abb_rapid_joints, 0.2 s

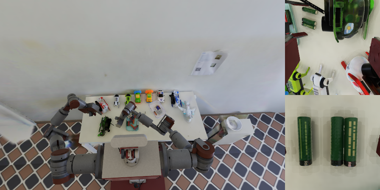R joints 150 -112 -142 -49 41 84 -16, 423 153 32, 10 31 -94, 95 -32 -1, 81. L joints -125 -57 126 -115 -71 101 131, 443 322 192, -5 -42 -91, 13 90 -42, 60. Camera -123 -46 1410, 52 -3 -85, -5 -100 0
T_ROB_R: MoveAbsJ [149.8,-111.8,-142.0,-49.2,41.0,83.9,-15.9], vmax, fine, tool0;
T_ROB_R: g_MoveTo 80.8;
T_ROB_L: MoveAbsJ [-125.3,-57.0,125.8,-115.4,-70.9,100.9,131.2], vmax, fine, tool0;
T_ROB_L: g_MoveTo 59.8;

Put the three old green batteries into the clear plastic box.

T_ROB_R: MoveAbsJ [149.8,-112.1,-142.2,-48.6,40.9,83.5,-16.1], vmax, fine, tool0;
T_ROB_R: g_MoveTo 79.0;
T_ROB_L: MoveAbsJ [-125.0,-57.3,126.2,-115.4,-70.9,100.9,131.3], vmax, fine, tool0;
T_ROB_L: g_MoveTo 59.5;
